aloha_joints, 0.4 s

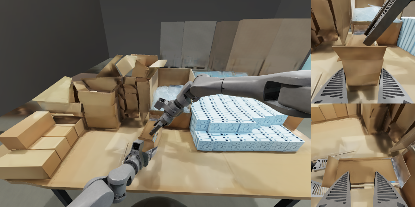R joints 15 -32 -100 -80 62 -38 30, 462 47 129, 16 53 -83, 96 -29 0, 71. L joints 83 34 30 -120 -33 24 27, 396 81 48, 86 -23 -45, -25 -97 0, 101. Base. Camera -119 24 649, 86 2 -51, 2 -100 0
[1.450, 0.593, 0.520, -2.096, -0.577, 0.422, 0.479, 0.85, 0.255, -0.553, -1.737, -1.402, 1.083, -0.668, 0.521, 0.59, 0.000, 0.000, 0.000]

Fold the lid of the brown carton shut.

[1.450, 0.593, 0.520, -2.096, -0.577, 0.422, 0.479, 0.82, 0.253, -0.551, -1.741, -1.398, 1.083, -0.662, 0.521, 0.59, 0.000, 0.000, 0.000]
